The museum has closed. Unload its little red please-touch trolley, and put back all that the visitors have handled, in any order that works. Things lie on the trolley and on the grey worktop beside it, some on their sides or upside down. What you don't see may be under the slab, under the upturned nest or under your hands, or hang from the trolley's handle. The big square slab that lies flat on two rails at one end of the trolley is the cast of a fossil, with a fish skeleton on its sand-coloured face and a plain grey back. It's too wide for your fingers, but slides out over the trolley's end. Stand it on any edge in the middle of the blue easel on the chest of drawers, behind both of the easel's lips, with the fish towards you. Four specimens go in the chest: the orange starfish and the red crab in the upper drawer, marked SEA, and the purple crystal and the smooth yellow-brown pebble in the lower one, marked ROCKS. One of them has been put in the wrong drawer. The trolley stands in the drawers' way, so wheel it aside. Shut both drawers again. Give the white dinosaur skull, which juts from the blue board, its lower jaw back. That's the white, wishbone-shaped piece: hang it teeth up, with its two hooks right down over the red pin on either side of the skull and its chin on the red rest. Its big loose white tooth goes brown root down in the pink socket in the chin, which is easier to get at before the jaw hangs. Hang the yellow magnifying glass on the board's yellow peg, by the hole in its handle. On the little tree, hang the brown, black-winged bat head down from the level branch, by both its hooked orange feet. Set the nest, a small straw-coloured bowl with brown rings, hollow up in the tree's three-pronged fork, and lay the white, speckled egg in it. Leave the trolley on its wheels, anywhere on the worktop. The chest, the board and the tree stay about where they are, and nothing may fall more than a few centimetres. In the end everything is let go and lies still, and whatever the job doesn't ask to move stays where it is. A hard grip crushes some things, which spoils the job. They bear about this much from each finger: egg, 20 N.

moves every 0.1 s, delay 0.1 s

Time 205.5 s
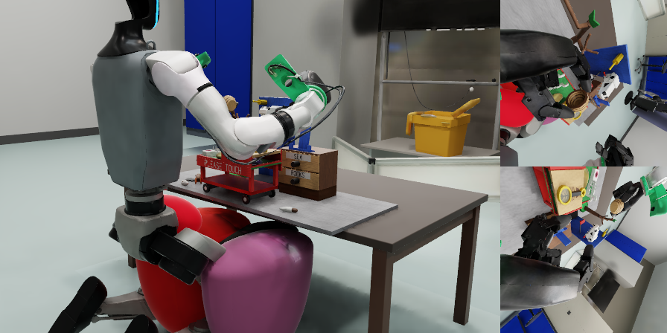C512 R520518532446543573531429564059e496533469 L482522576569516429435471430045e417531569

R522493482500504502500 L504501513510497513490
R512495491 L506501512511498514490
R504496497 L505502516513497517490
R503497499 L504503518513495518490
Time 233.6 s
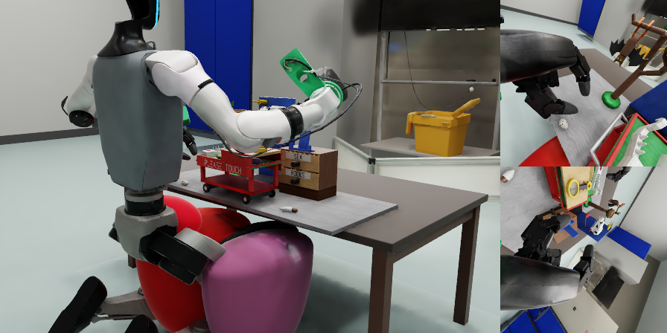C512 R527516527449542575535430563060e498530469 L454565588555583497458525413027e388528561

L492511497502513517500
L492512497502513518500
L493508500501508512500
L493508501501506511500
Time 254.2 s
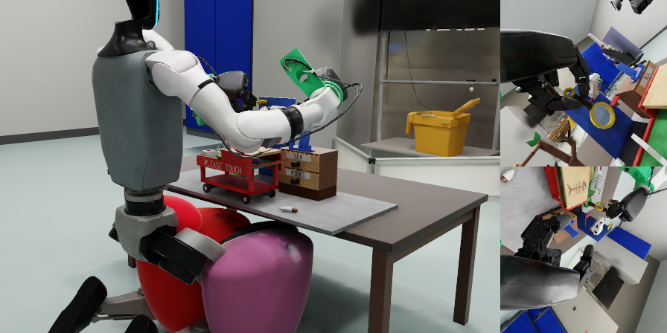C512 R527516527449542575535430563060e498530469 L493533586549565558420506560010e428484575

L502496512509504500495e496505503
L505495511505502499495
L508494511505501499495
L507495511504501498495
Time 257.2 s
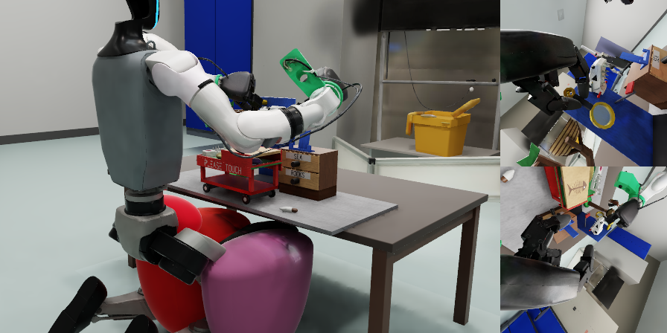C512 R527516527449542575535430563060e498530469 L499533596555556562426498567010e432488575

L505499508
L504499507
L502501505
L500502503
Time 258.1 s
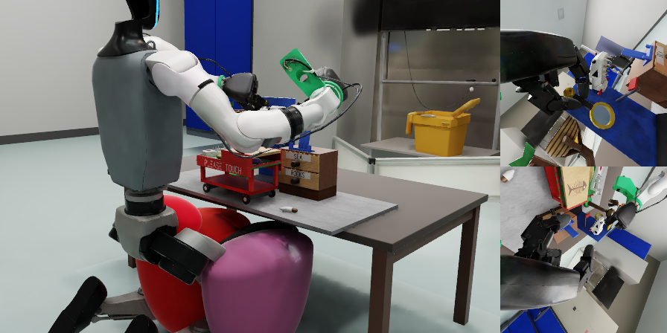C512 R527516527449542575535430563060e498530469 L501533598555557562426498567010e434490575

L500499500500499500516
L499500500500499500512
L499499500500500500507
L495497493500500501506
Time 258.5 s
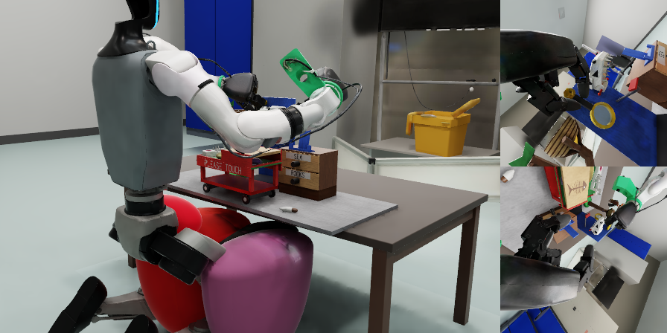C512 R527516527449542575535430563060e498530469 L501533598555557562426499567013e434490575

L491495488500500501505
L489497484500500501505
L493500488501501501505
L494501490501501501505
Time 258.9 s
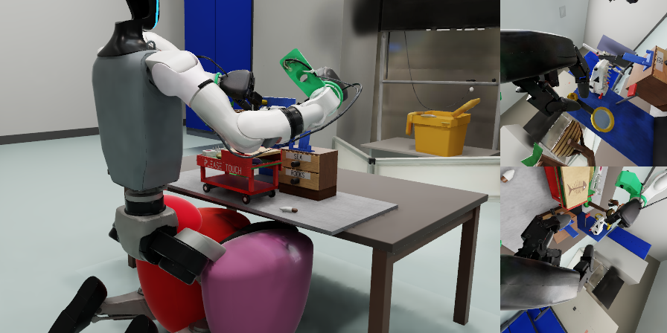C512 R527516527449542575535430563060e498530469 L498532594554557562425499566014e431487575

L495499491501501500505
L494499491501501500505
L495499491501501500505
L495499492501501501505
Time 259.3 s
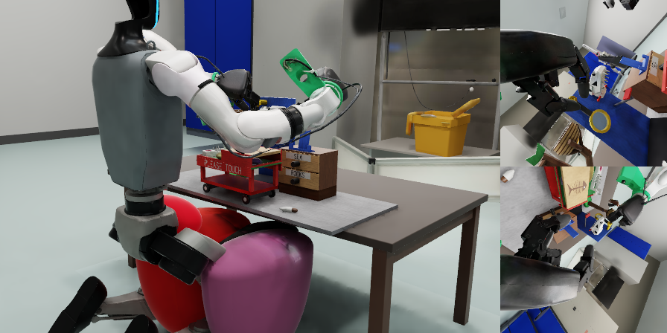C512 R527516527449542575535430563060e498530469 L497531592554557562425499566015e429485576

L495499492
L495499492
L497500494
L499501496
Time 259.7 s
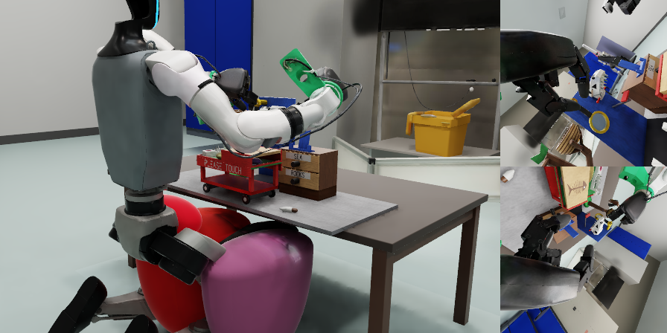C512 R527516527449542575535430563060e498530469 L495530590554557562425499566015e428484576

L500501498
L500501498
L500501498
L500501498
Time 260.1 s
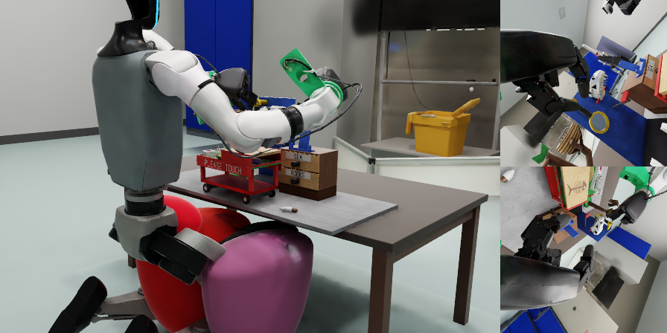C512 R527516527449542575535430563060e498530469 L495530589554557562425499566015e428484576

hold
hold
hold
hold
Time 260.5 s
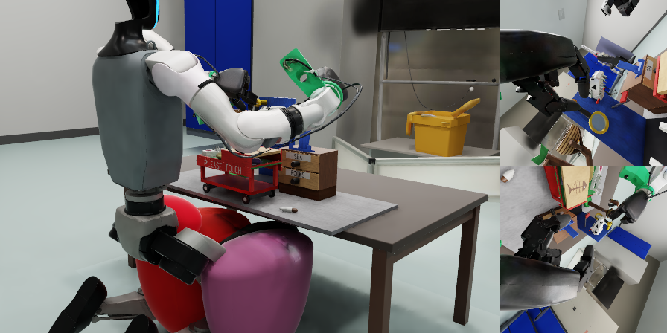C512 R527516527449542575535430563060e498530469 L495530589554557562425498566015e428484576

R499504500495501505500 L497507492493499503500
R497509500490502511500 L494514484486498505500
R496512501486504515496 L492518477480498507496
R495512501486504517500 L492518476479497507500
R495511501486504517500 L491518476479497508500
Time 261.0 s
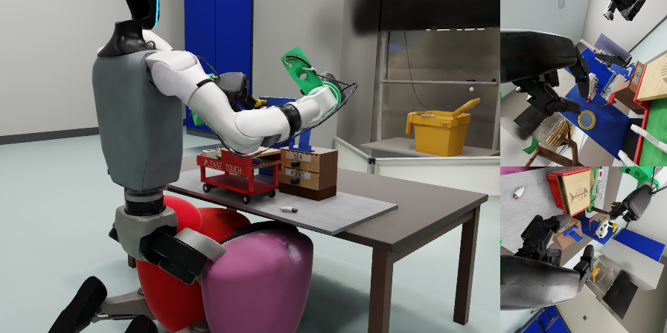C512 R527519527446544571544443569060e498530465 L493535584549568554425502566015e427485576

R495512501486504518500 L491518476479497508500
R496513500486505518500 L491518475478497508495
R496513500485505518500 L492518475478497508495
R496513499485505518500 L492517475478497508495
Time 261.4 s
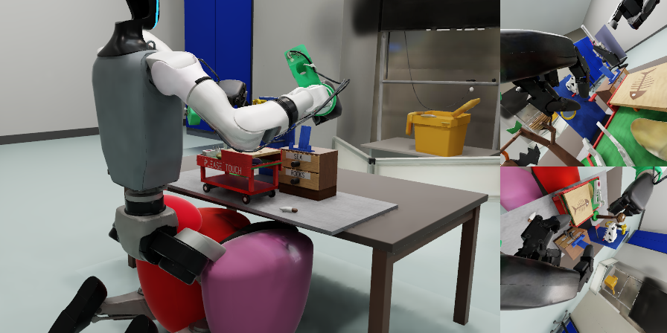C512 R525523527440545567557465574060e497528462 L489541576540584538422510561013e427486576

R497514499485505518500 L492517474478498508500
R497513500486505517493 L492517474478498508500
R497512500486505517493 L492517473478498508500e499515504
R497513499486505517493 L497522479484498505496e503520503
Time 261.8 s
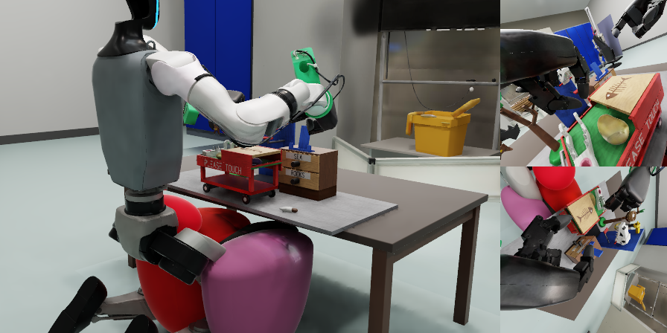C512 R524527527435543562566491575058e499525461 L486547567530594517418515556007e427490577

R497513499486505517500 L501527486490499502500
R497513499485506517495 L504517493496499500500
R497513499485506517500 L503505498
R497514498485505517495 L502498500
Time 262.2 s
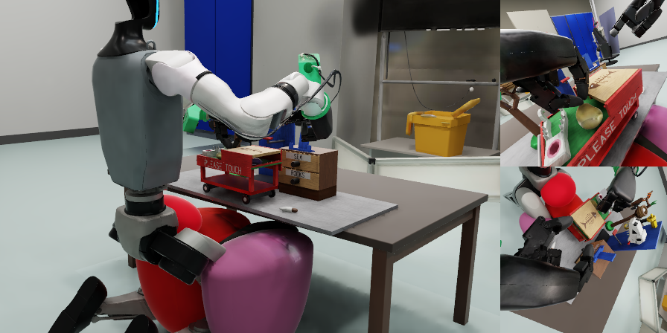C512 R523531528430540559569517571053e501522463 L485555563525597507417518553000e429496578

R498515498485505517500 L502498498
R498515497484506518495 L502498498
R498515497484506518500 L501498498
R497515497484506518495
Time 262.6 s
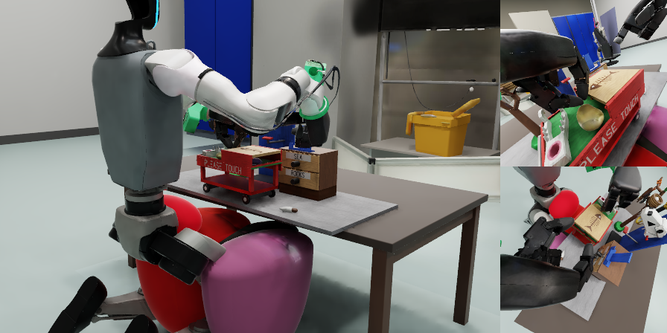C512 R521535528425536556567541562049e503520466 L485555563525596507417518552000e429496578

R497515498485506518500
R496515498485506518495
R497515498485506518500
R497515498485505518495
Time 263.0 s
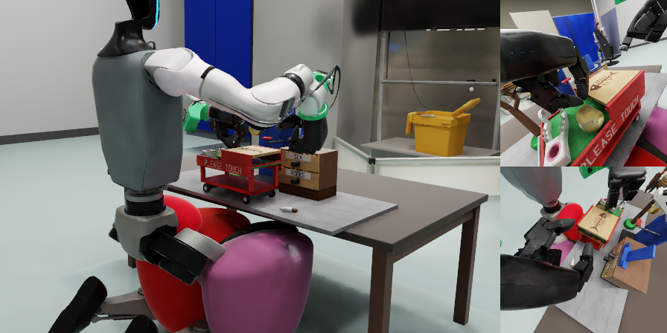C512 R520539527422531554560563549044e506518471 L486555563526596507417518552000e429496578

R497516499485505519500
R497516498484506518495
R497517498484506518500
R497517497484506517495
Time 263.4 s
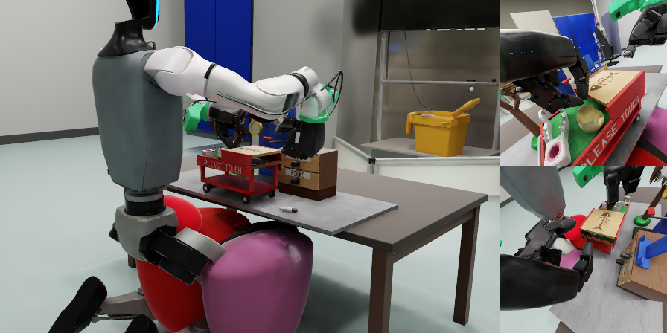C512 R519543528419522554546582535040e508515477 L486555563526596507417519552000e429496578

R498517497484506517500
R498517496483506516495e503488523
R498517497483505516500
R497517497483506518495
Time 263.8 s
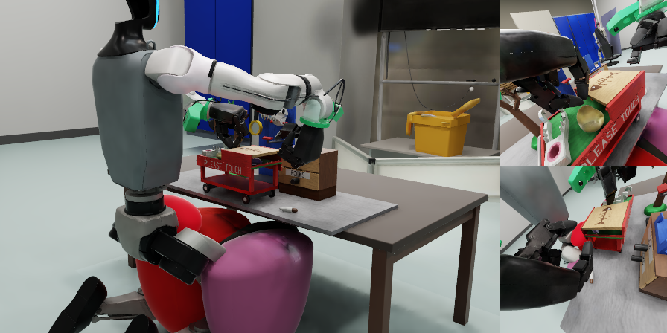C512 R518547528418517555533592519036e509512483 L486555563526596507417519552000e429496578

R498518496483506517500
R498517496484506512495
R495514499486505509500
R491508504491503504500
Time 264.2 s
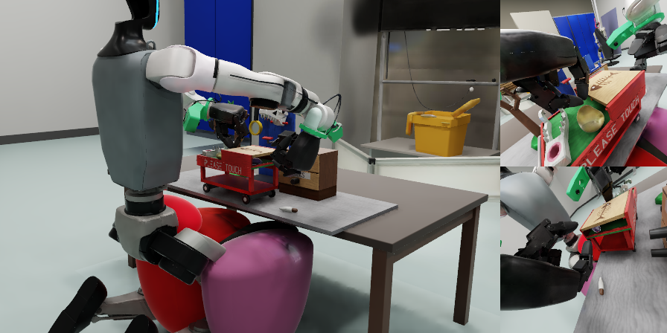C512 R514553529418507556509600502032e507512494 L486555563526596507417519552000e429496578

R492505506494502500500
R493501507498501498500
R495500506
R495501504
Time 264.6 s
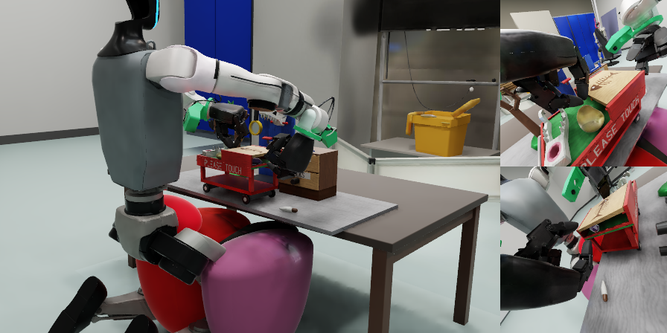C512 R511554531418509557508600496031e506513497 L486555563526596507417519552000e429496578

R496502503
R495501504e501496501
R495501504
R495500505
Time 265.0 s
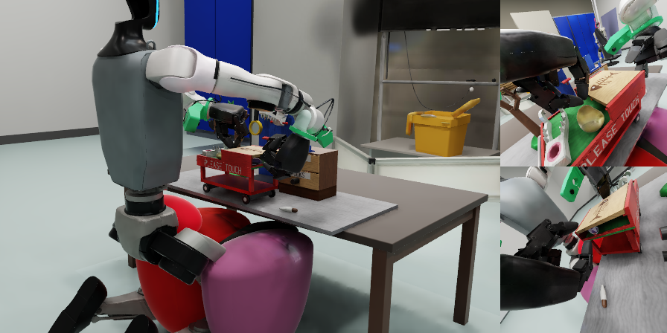C512 R509555532418509557508600496031e506512496 L486555563526596507417519552000e429496578

R497501503
hold
R502500500
R503500499
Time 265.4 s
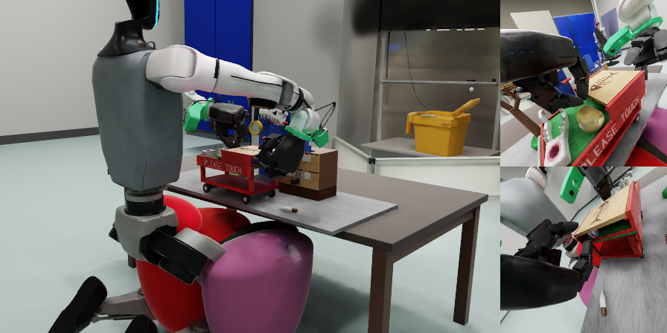C512 R507555533418508557507600497031e506511497 L486555563526596507417519552000e429496578

R504500499
R503500499
hold
hold
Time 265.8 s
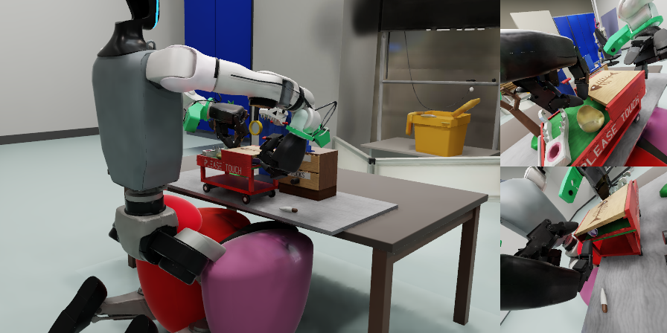C512 R507555533419509557508600495030e506511497 L486555563526596507417519552000e429496578

hold
R499500502 L505500496
R497500503 L509500492
R497500503 L511500489
R497499503 L511501489
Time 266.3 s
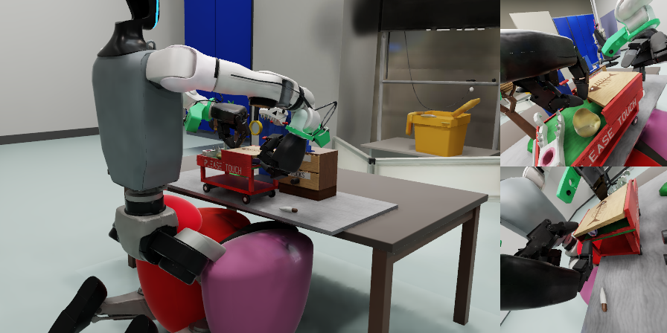C512 R507555533419510557509599495030e506511497 L487555561527596506417519552000e431496577

L510501489
L509501490
L507502492
L504502495
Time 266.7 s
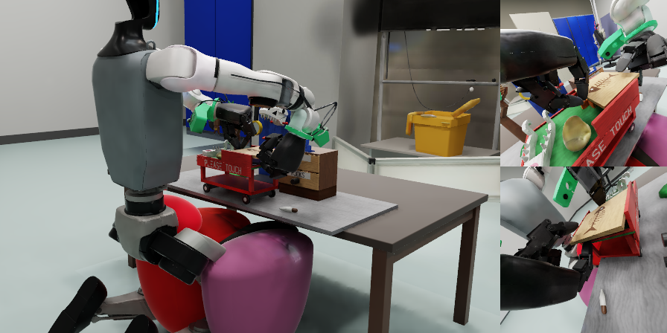C512 R507555534419510558509600495030e506511497 L491554557527596507417520552000e434497576

L504502496
L504502495
Re500494503 L505502494
Re500493503 L505502494
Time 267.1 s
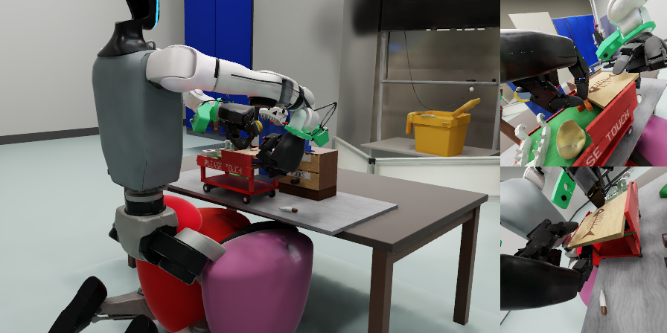C512 R507555534419510557508600495030e506511497 L493554555527596506417520552000e436497576

L503502496
R501502498 L501502498
R501501498 L499502499
R501501498 L499502499
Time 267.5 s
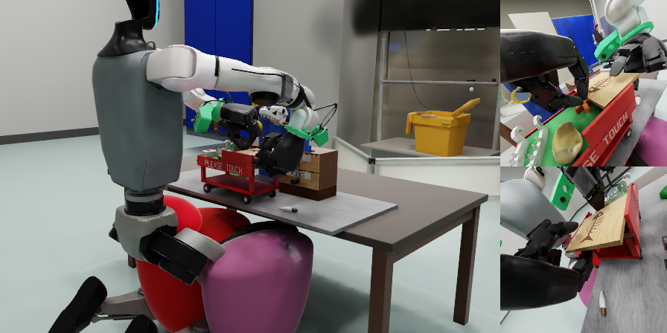C512 R507554534419509557508600496030e506509498 L494554554527596506417520552000e437498575

L499502499
L499502499
hold
hold
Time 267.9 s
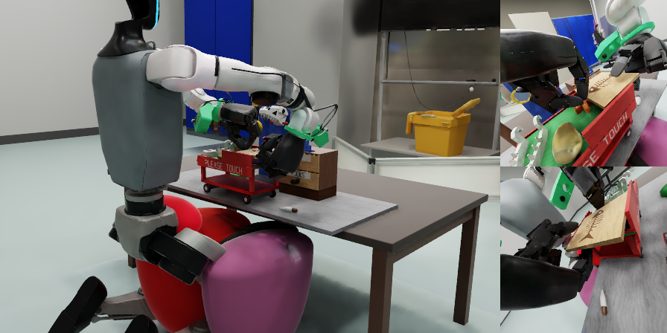C512 R507555534419509557508600495030e507509498 L494554554527596506417520552000e437498575

hold
hold
hold
hold
R501499501500500500479
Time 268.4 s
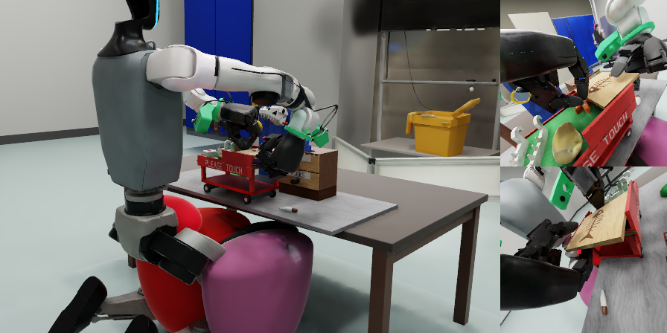C512 R507555534419509557508600495030e507509498 L494554554527596507417520552000e437498575

R501499500500500501479
R501500500500500500479
R500501500499500499489
hold
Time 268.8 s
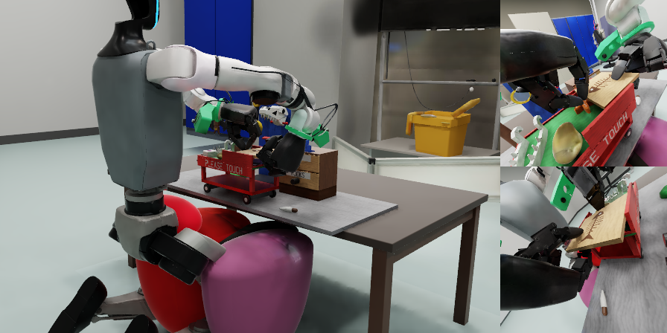C512 R507554534419509558507600495007e506509498 L494554554527596507417520552000e437498575

hold
hold
hold
R503495496 L491493510504504501515
R507489493 L481486520508508502515
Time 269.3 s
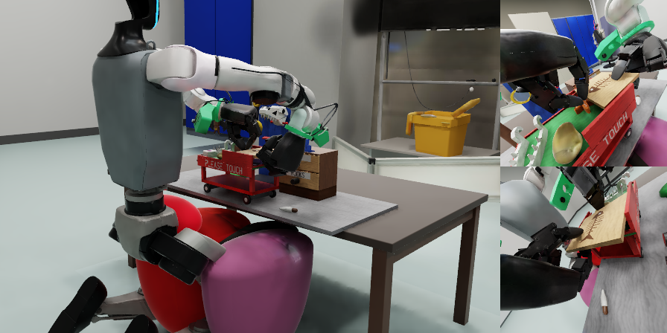C512 R507554534419510558508600494007e506509498 L494554554527596507417520552000e437498575

R507487492 L481483520509509501513
R512481488500499499498 L483483520510512500525
R516475485500498498498 L482486521512515501523
R516480490498493491498 L481489526513517502533
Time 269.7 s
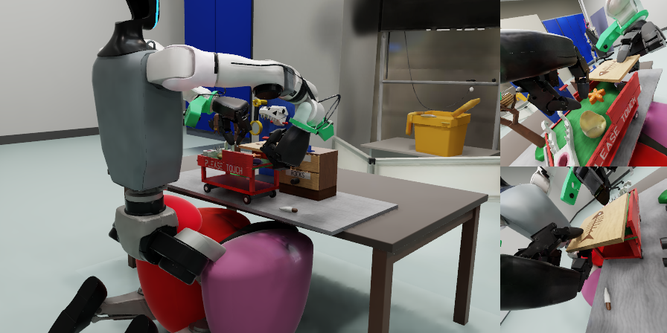C512 R510548531419508558508600497007e507505496 L486551562522596514422509562013e431491577

R512490498497489487498 L481493526513517503528
R511494505498487484498 L484497523512518503535
R512494507499487483498 L486499522512518502528
R513493507499487482498 L493499514508513500520e497500501
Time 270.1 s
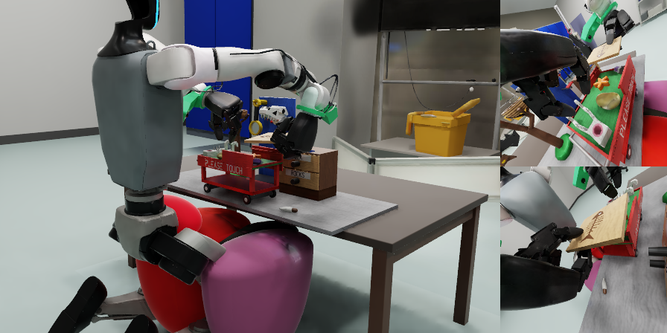C512 R514544532414520547522598498007e507500498 L479550571521595523436495576040e427487577

R513493507499487482498 L498497508504506499514
R513494507499486481498 L504494503501502497510
R514493507499486481498 L505493502501501497507
R514493507499487481498 L505494502501501497506
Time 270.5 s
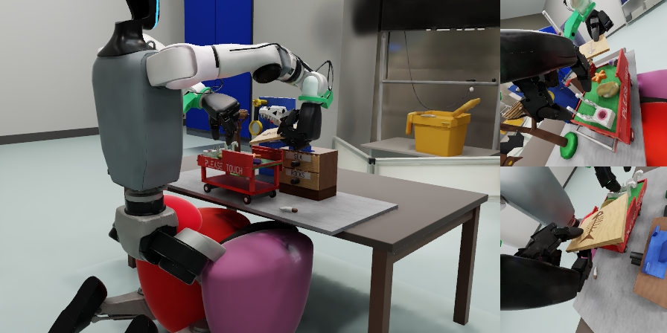C512 R517541535413537532541591504007e505497502 L477550573521594526442491581051e426488577

R515493506499487480498 L505494501501501497505
R515492507499487481498 L504494501500500497505
R513492508499486481498e493489509 L503496501500500498505
R513491509499486481498 L502497501500500499505
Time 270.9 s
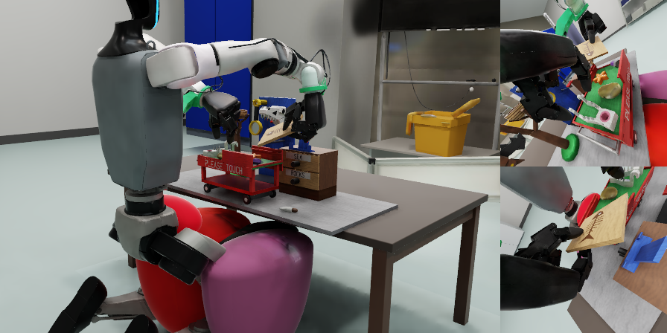C512 R521539538419555518558581512007e504494505 L477549574523594526442491581052e426487577

R514492507499487482498 L501499500500500500505
R512493508499487482498 L500500499500500500505
R513492508499486481498 L500500499500500500505
R515490508499487481498 L500500500500500500505
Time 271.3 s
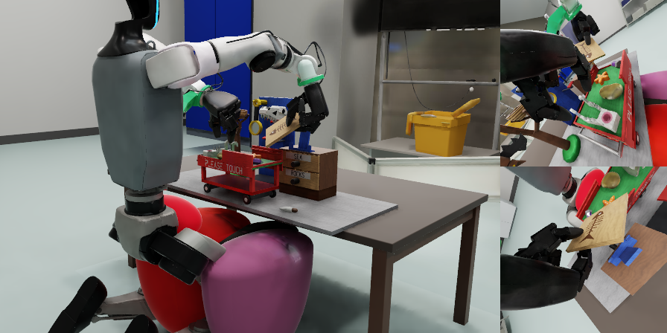C512 R524537541429570505569568523007e502492507 L478549574523594526442491581053e426487577

R514490509500486481498
R514490509500486481498
R514490508500486480498
R514489509500486481498
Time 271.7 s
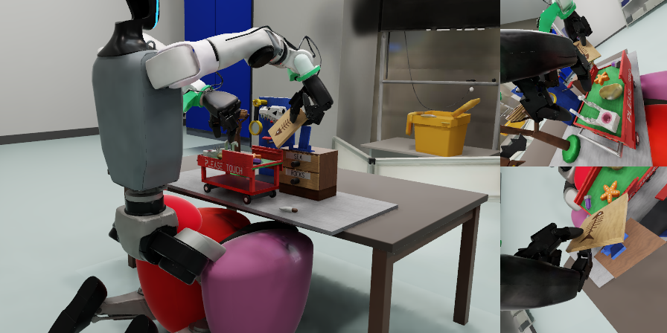C512 R528535544445583494577553536007e501489508 L478549574523594526442491581053e426487577

R513489509500486481498
R515488509501487481498
R514489509500486481498
R514488509501486481498
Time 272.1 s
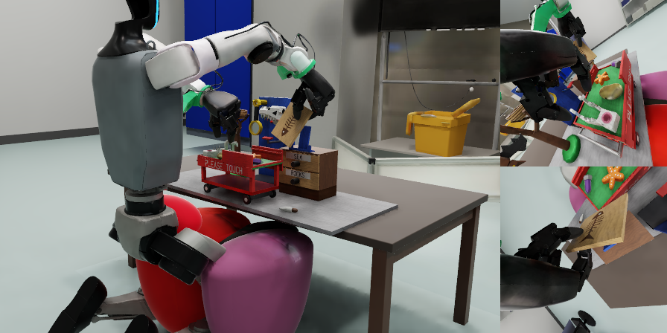C512 R531533548464592486578538549007e500487508 L478549574523594526442491581053e426487577

R514488509501486480498
R511490506501492486498
R510490506500492487498
R511489505500493487498
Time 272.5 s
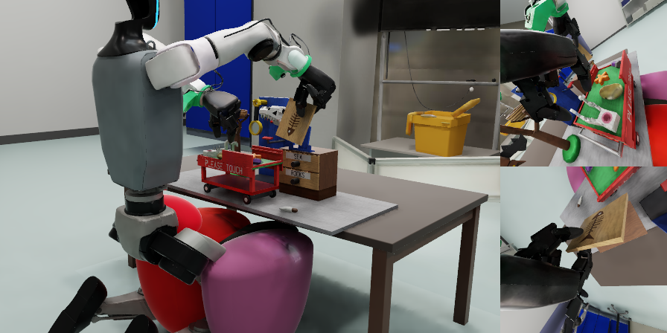C512 R534531550482597483576524561007e500486507 L478549574523594526442491581053e426487577

R511490506500491486498
R508492503501495491498
R509491503501495491498
R509490503501495490498
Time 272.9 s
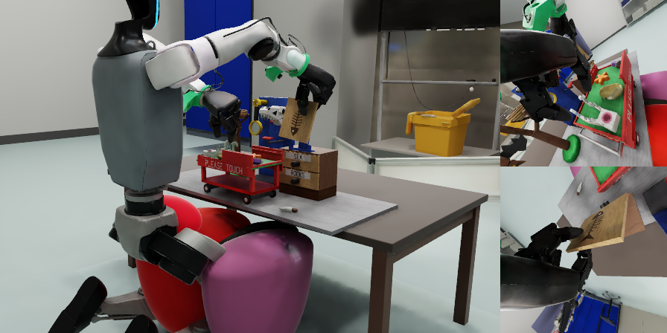C512 R535530552494598482572517567007e500486507 L478549574523594526442491581053e426487577

R510489505501493488498
R510490504500494489498
R508491502500497492498
R506492501501499495498
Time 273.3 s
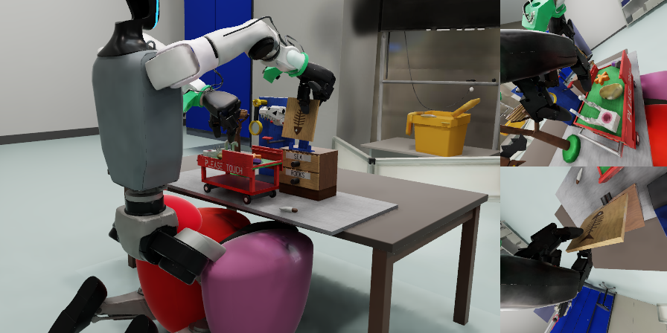C512 R537529553504598482568511573007e500485506 L478549574523594526442491581053e426487577

R505493501501500496498
R504493501501500497498
R504493500501500497498
R504493500501500497498
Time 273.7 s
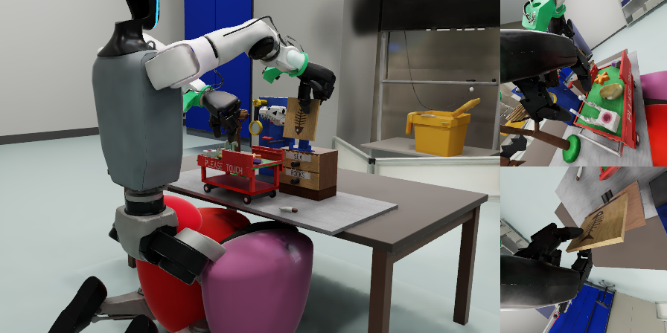C512 R537529554505598482567510573007e500485506 L478549574523594526442491581053e426487577

R504495500
R502497500
R502498500
hold
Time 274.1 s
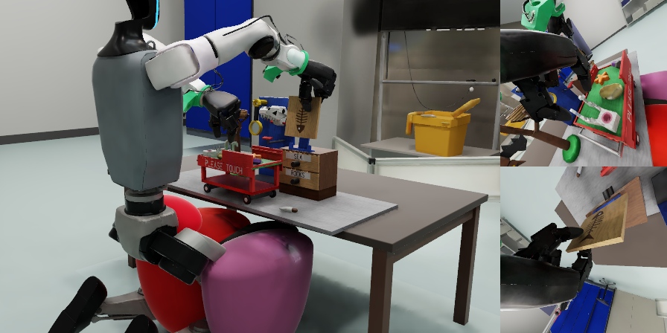C512 R538528554507598483567508574007e500485506 L478549574523594526442491581053e426487577

hold
hold
hold
R503505504500501501498
R506509506
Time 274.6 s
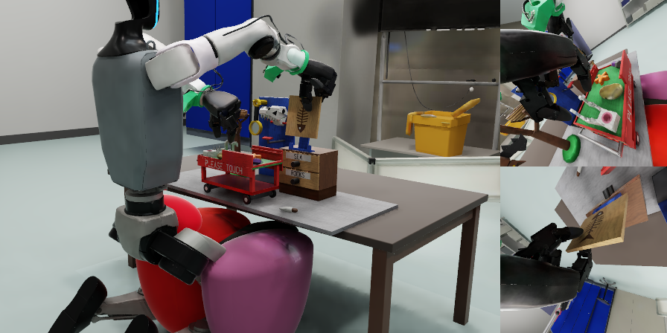C512 R538527554508598483567508574007e500485506 L478549574523594526442491581053e426487577

R506510506
R503510501
R500511499
R499513498
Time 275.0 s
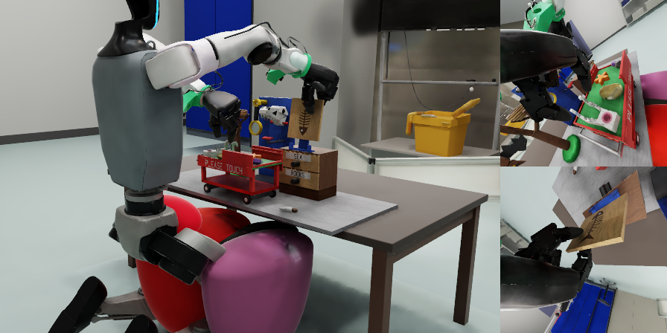C512 R540530555507598483568507573007e500488508 L478549574523594526442491581053e426487577

R499510498
R498510499
R498511498
R498512498
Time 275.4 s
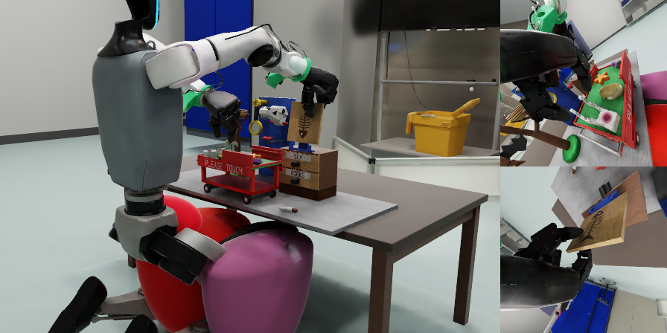C512 R540532555508598483568507573007e500489508 L478549574523594526442491581053e426487577

R497512498
R497509499
R498507499
R498505499
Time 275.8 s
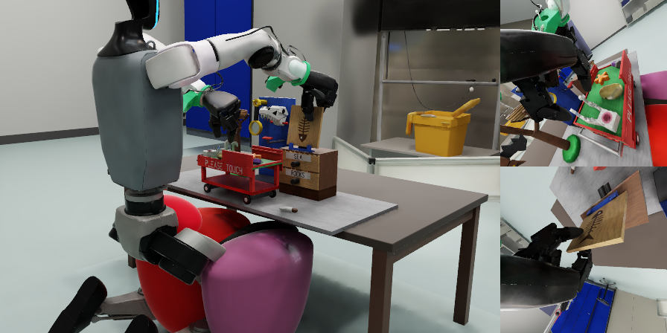C512 R540534555508598483568507573007e501490508 L478549574523594526442491581053e426487577

R498505499
R498504499
R498504499
R498504499
R499503499
hold
